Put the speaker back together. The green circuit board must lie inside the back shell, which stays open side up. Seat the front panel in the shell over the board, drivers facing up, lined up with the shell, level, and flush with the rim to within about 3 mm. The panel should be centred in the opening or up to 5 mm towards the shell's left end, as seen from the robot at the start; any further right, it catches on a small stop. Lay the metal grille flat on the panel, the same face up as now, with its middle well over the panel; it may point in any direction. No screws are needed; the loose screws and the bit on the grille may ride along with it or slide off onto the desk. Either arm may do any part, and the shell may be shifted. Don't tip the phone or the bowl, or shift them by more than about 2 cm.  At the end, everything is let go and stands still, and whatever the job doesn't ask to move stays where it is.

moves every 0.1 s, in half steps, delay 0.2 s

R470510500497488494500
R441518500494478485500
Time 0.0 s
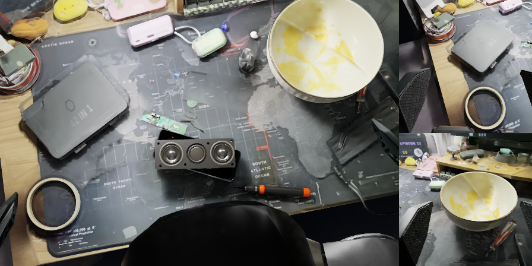C581 R567635278444523580583505556083e566641210 L429638253515561578598500481082e444634189

R445516501494478485500
R441518500494476483495
R433522501492474483495
R443518501494478485500e516486500
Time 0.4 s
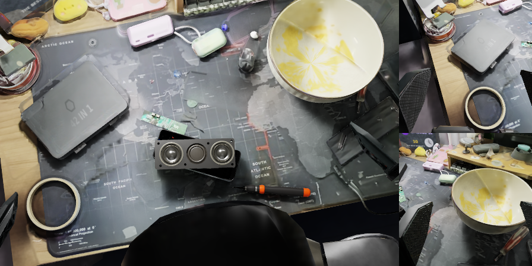C581 R559638279438529573576502564082e567640210 L429638253515561578598500481082e444634189

R439518500492476485500e522484505
R430520499492472483500
R440516498494478487500
R440520494494478487500
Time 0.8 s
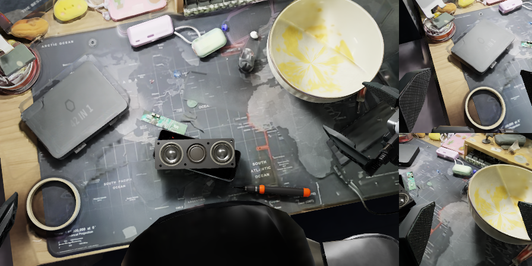C581 R549641279432539562566498575079e570638211 L429638253515561578598500481082e444634189

R434522494492474483500
R446518493494478485500
R445520489492478485495
R435524486492476485495e526486550
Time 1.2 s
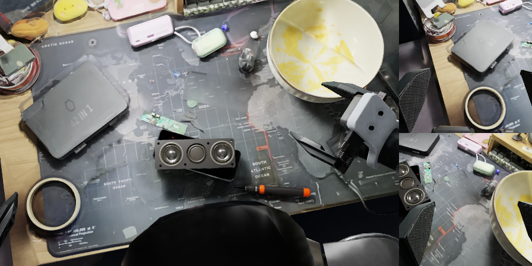C581 R537644278427548549553495585079e573637216 L429638253515561578598500481082e444634189

R447518489494478487500e525484544
R444522481489478489500
R436522480490474485500
R445518477492478487500
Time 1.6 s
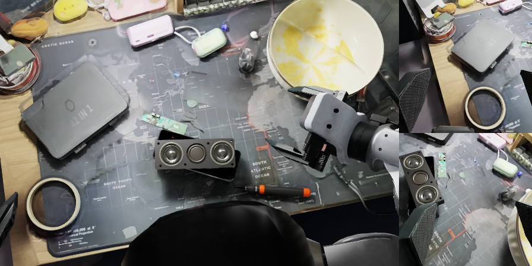C581 R528647277426557537541494591074e578634224 L429638253515561578598500481082e444634189

R442522468489476489500
R434524465490474487500
R447518471492478487500
R456528464488478484500
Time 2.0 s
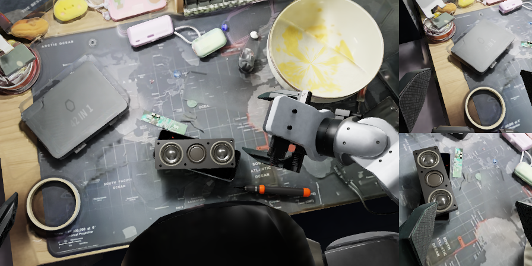C581 R518650275427564525527494596074e581628236 L429638253515561578598500481082e444634189

R458526466488478484500
R453524472490478485500
R478522481492488487500e474496545
R486520486494490487500e483486536
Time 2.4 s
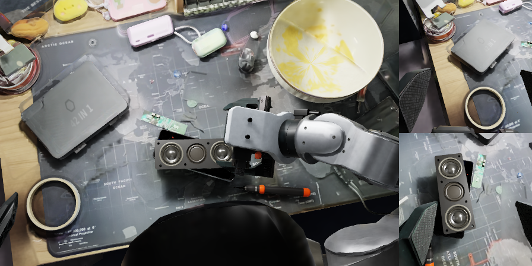C581 R508652270429570511512497599074e576629251 L429638253515561578598500481082e444634189

R481512489495490491500
R471506488497490496500
R481508491497492494500
R486506496499494494500e486482526
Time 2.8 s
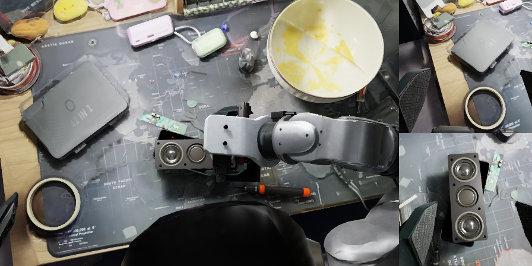C581 R504655267434575503504500600074e570629258 L429638253515561578598500481082e444634189

R488504500501494494500e495474526
R486502498499496496500
R482502496498496500500
R484500498498496498500
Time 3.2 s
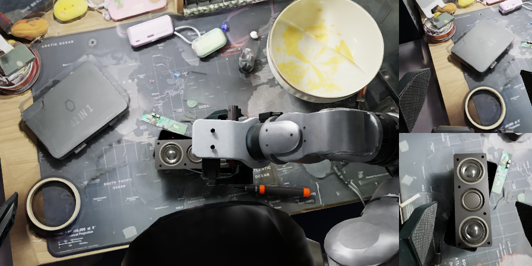C581 R502657266437578499500501600074e567628263 L429638253515561578598500481082e444634189

R490500503e495476520
R493498505e500474516
R496496503
R492494503
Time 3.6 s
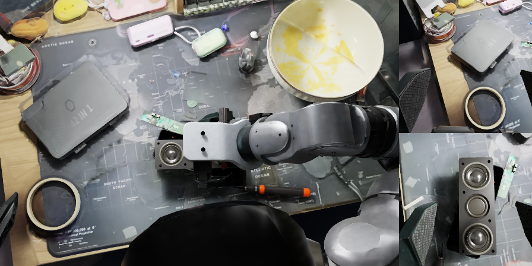C581 R500658265439579497498502600074e565627265 L429638253515561578598500481082e444634189

R493492507
R493492507
R495494505
R498496504
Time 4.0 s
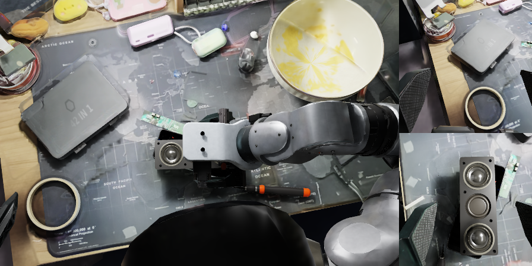C581 R500658264439579496498503600074e566625265 L429638253515561578598500481082e444634189

R498498504
hold
hold
hold
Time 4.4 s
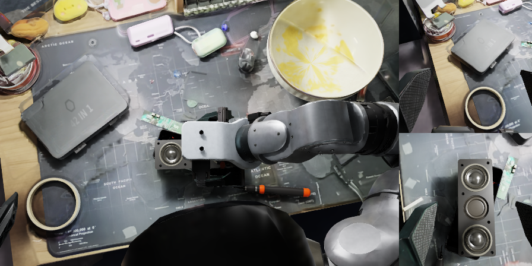C581 R499657265438579497498502600074e565625266 L429638253515561578598500481082e444634189

hold
R495526505502496500500
R493552511
R495562509502496500495
R497556506502498498495
R500540500
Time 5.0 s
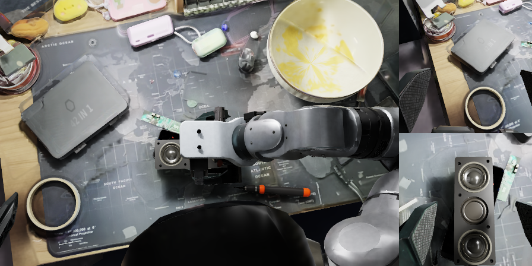C581 R498662266438578496497502600073e566627264 L429638253515561578598500481082e444634189

R500530498
R501516494500498500488
R501510494500498500488
R501504494498498500494
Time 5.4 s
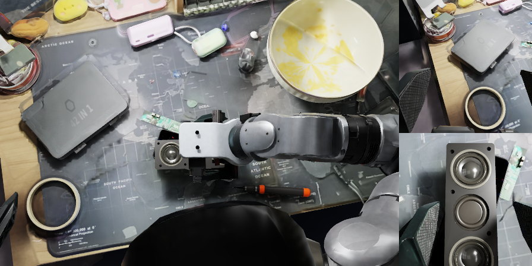C581 R498669267438579497497501600067e566629263 L429638253515561578598500481082e444634189

R503504494
R503502494
R503502494
R502502496500498500473
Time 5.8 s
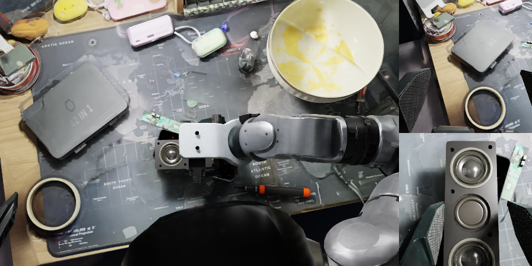C581 R498670267438578497497501600058e566629262 L429638253515561578598500481082e444634189

R501502496500498500473
R500500500500500500485
R500500500500500500485
R500500498500500500484
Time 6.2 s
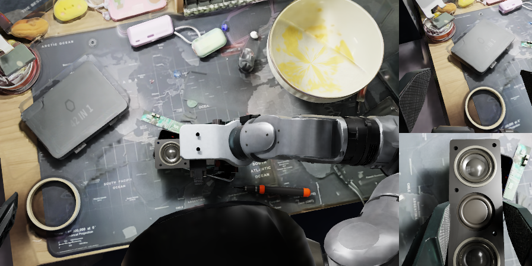C581 R498670266438578496496501600047e566629262 L429638253515561578598500481082e444634189

R500482500
R500466498
R472466484
R446478469
R433490455
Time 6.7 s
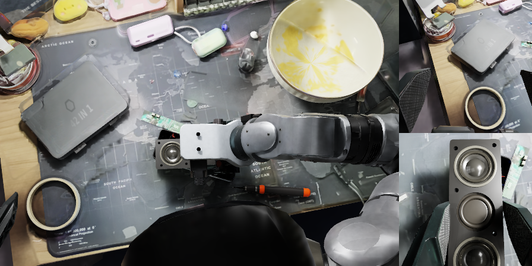C581 R498667266439579497496501600047e565629263 L429638253515561578598500481082e444634189

R467500478
R468502480501500496490e454504514
R455500474501498496490e443500517
R433498453496494499490
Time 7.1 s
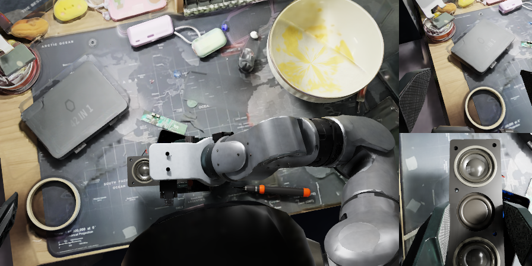C581 R488665260438578496495501600047e552636264 L429638253515561578598500481082e444634189

R458502464
R465512473
R455516472500498498490e453494504
R461532473e471496504
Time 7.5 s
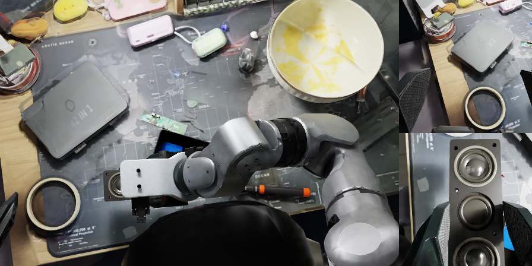C581 R479665254438578495493501600047e542637266 L429638253515561578598500481082e444634189

R485552490
R494554497
R494550499
R492538499
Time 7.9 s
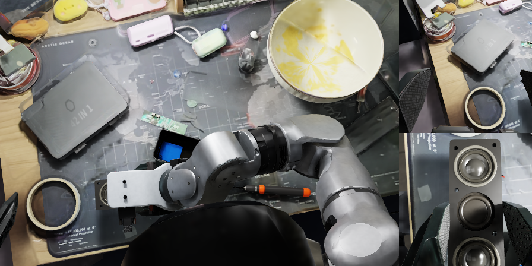C581 R474671251439579494492502600047e539637265 L429638253515561578598500481082e444634189

R494528499
R494514499
R496504499
R496500498500500500514
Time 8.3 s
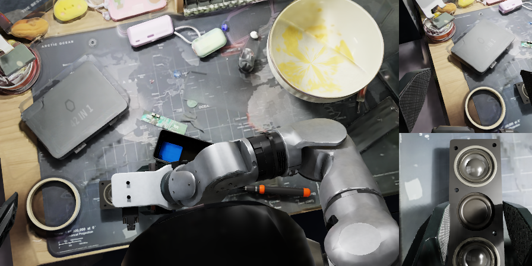C581 R474678251439579494492501600047e540639264 L429638253515561578598500481082e444634189

R498500498500500500514
R498500498500500500511
hold
hold
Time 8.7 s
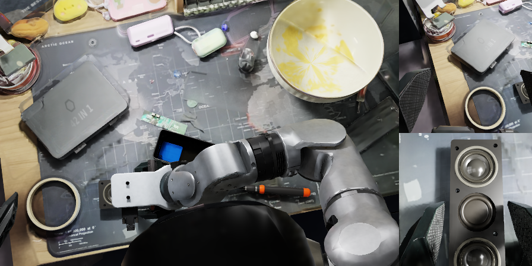C581 R474678251439579494492501600059e540639264 L429638253515561578598500481082e444634189

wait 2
R498482498
R500466500
R500452498
R500448500
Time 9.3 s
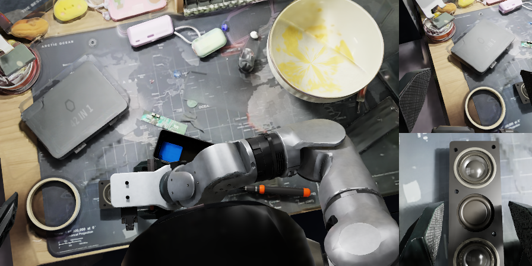C581 R474677251439579495493501600060e540639264 L429638253515561578598500481082e444634189

R514440534499514494494
R527434572498528488494
R523452557495522489500
R511476524495510495500e502480518
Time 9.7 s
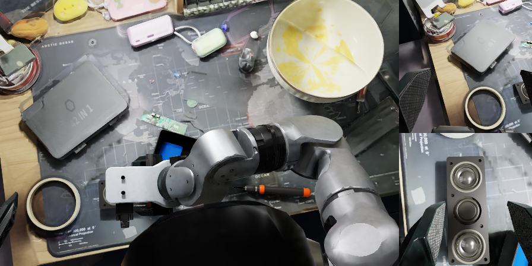C581 R475668254440580499498500600057e538637266 L429638253515561578598500481082e444634189

R504494502
hold
hold
hold
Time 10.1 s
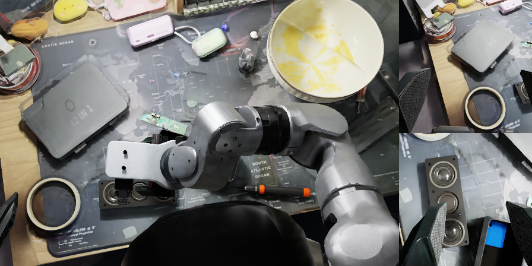C581 R477664260443582502506502600055e538634268 L429638253515561578598500481082e444634189

hold
hold
hold
hold
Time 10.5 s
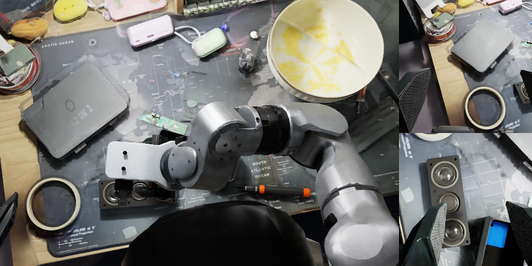C581 R477663259443582501506502600055e538634268 L429638253515561578598500481082e444634189

R502502531501510494484
R502502561499520490484
R503504573498524488492
R504504577497528490495e499464522
R506506581498528488495e497464522
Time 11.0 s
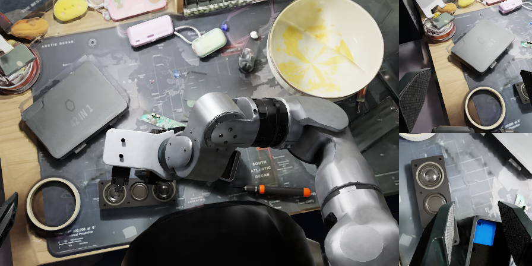C581 R477664265446584506512501599040e537631270 L429638253515561578598500481082e444634189

R504506577497528490500
R502524559495522491500
R502534547499518494500
R501536540501514496500
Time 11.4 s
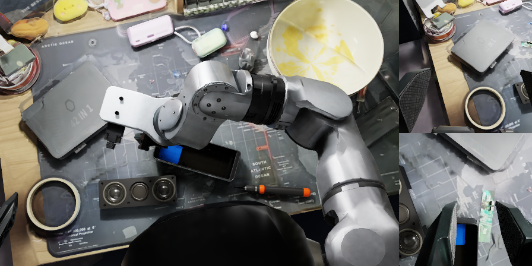C581 R478665278454588512527501596035e536626273 L429638253515561578598500481082e444634189

R501524526501508496500
R502524516
R501524508
R499522506
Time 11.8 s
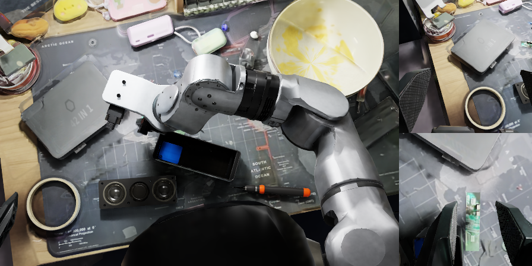C581 R478670283457589514534501594035e536626273 L429638253515561578598500481082e444634189

R499520504
R499516504
R499514504
R499512504
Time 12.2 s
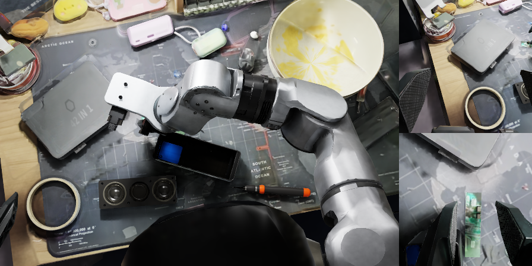C581 R478674284458589514534501594035e536627273 L429638253515561578598500481082e444634189

R499514504
R499512504
R499508504
R498504504
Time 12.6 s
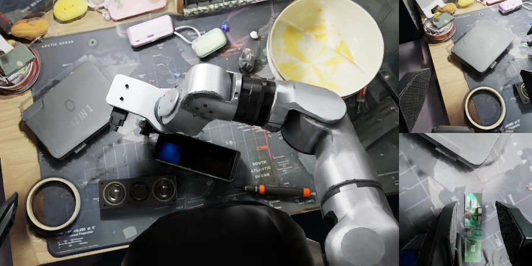C581 R478676284458589514534501594035e536628272 L429638253515561578598500481082e444634189

R498502502
R500500502
hold
hold
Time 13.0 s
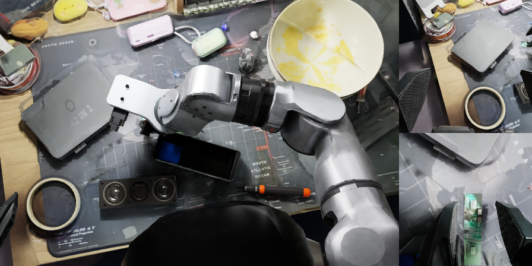C581 R478677284458590514534501594035e536628272 L429638253515561578598500481082e444634189

hold
R500504502502502502500
R498508502
R498510504
R499512504
R500514500
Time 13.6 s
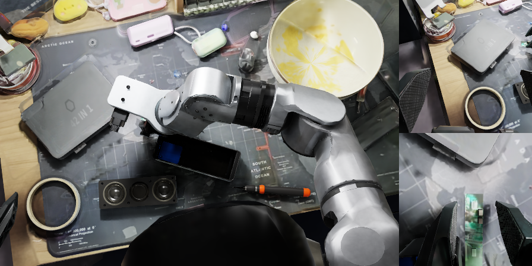C581 R478678284457589515535501594035e536629272 L429638253515561578598500481082e444634189

R500512500
R500510500
R502512500
R502514500
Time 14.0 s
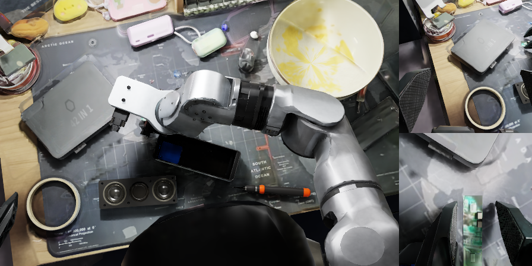C581 R478680284457589515535501594035e536630271 L429638253515561578598500481082e444634189

R502514500
R500500500500500500500
R500500500
hold
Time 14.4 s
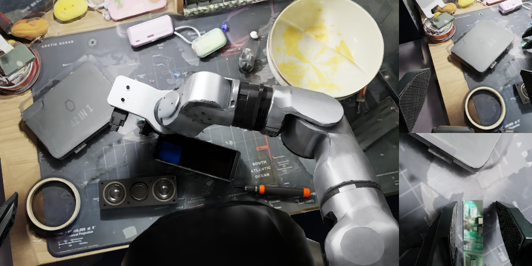C581 R477680285455588516535501594035e536630271 L429638253515561578598500481082e444634189

hold
R502502500500500500466
R502502500500500500466
R502502500500500500481
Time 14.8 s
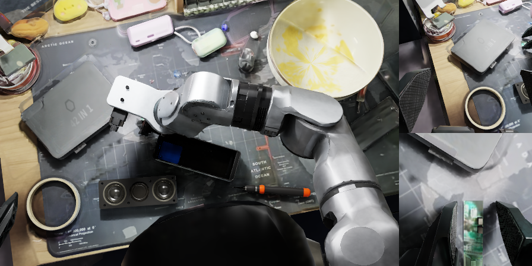C581 R476680284455588516535501594027e535630271 L429638253515561578598500481082e444634189

R502502500500500500483
R502500500500500500483
R502502500500500500483
R502476498
R500448498
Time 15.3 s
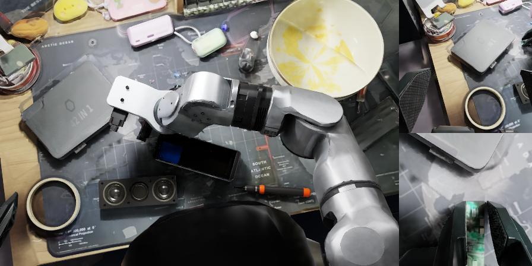C581 R476680284455588515535501594018e536630271 L429638253515561578598500481082e444634189

R498426498
R494420497
R517444476501496508490
R538468455502494514490
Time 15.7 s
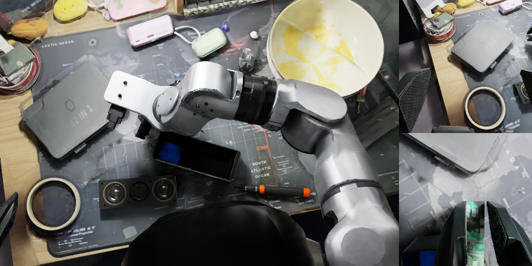C581 R477672285456588516535500594018e537628272 L429638253515561578598500481082e444634189

R534482456504494515490
R526470455506492517490
R527466459506492517490
R531468462504492517490
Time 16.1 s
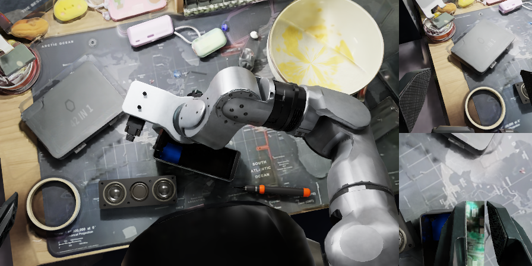C581 R484668279451586516533501594018e544631271 L429638253515561578598500481082e444634189

R511474475502494512490
R520464468504494515490
R536454456506494517490
R529462461504494515490e550486488
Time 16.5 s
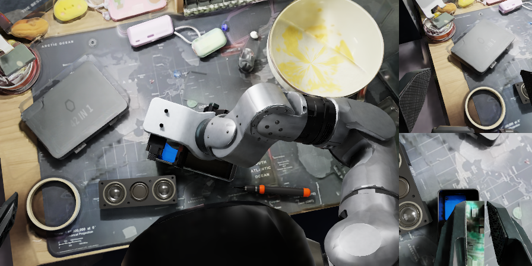C581 R489664273445582516530501595018e553632268 L429638253515561578598500481082e444634189

R505474478501494510490e522488499
R495490491
R497498494
R499498496
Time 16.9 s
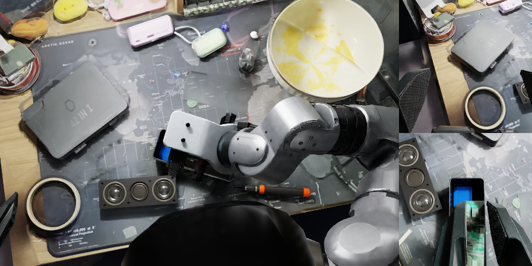C581 R494659269439577518528500596018e559631266 L429638253515561578598500481082e444634189

hold
hold
hold
hold
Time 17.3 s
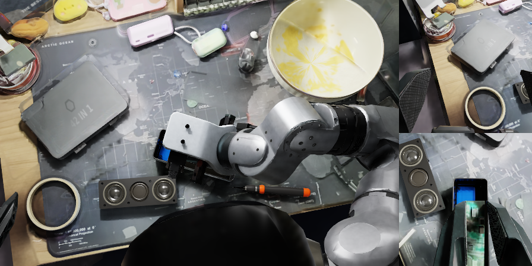C581 R494659268439577516527501596018e559631266 L429638253515561578598500481082e444634189

hold
R496526499500502498490
R492550499499504496490
R496564503501504494490
R501562504503502494490
R503556504
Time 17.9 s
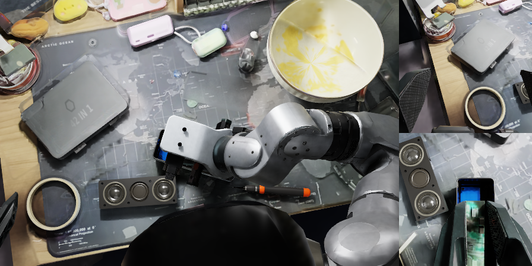C581 R492663267439578515528503596018e559634264 L429638253515561578598500481082e444634189

R501552504
R499542504
R502534502
R500520500502498498514
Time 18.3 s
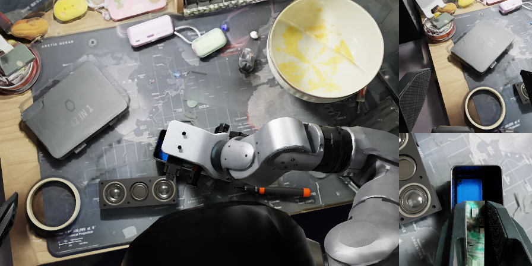C581 R492673267440578516529502596018e559637260 L429638253515561578598500481082e444634189

R502510498502498498505
R501506496
R501504496
R500504498
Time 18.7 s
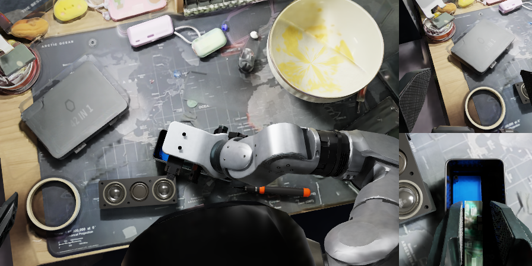C581 R492676268440578517529501596024e560638259 L429638253515561578598500481082e444634189

R501502496
R500502498
R500480498
R500458498
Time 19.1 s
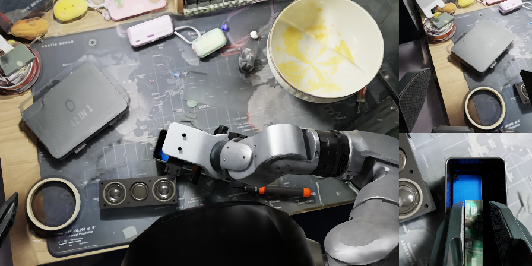C581 R492676268440579517529501596023e560638259 L429638253515561578598500481082e444634189

R500440498
R500436498
R501458496
R501482494
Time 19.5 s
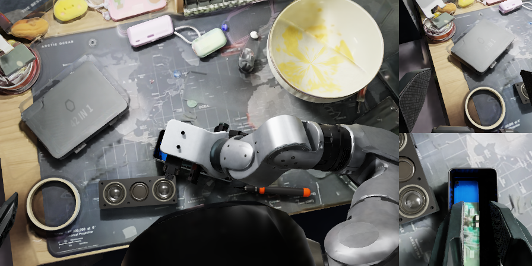C581 R492669268441579518529500596023e558637261 L429638253515561578598500481082e444634189

R502496498
hold
hold
hold
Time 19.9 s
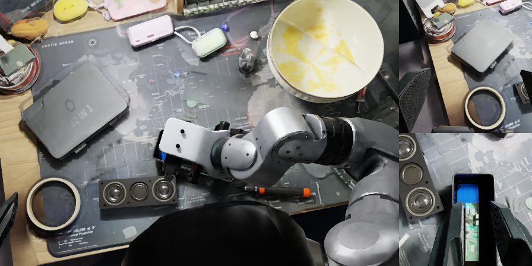C581 R492665268440579517528501596023e557636263 L429638253515561578598500481082e444634189

hold
R476496481498488500528
R455494460498476500528
R462498465498480500515
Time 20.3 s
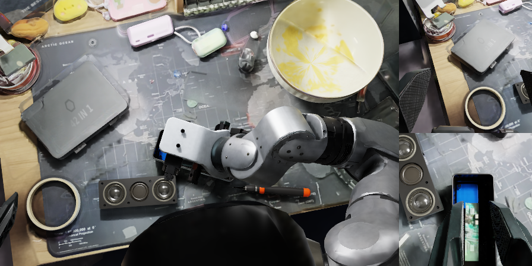C581 R492665267440578516527501596029e557636263 L429638253515561578598500481082e444634189

R467506461499478496519
R457504458500474498518
R462504465500478498509e459488519
R469508472501482496500e468486516
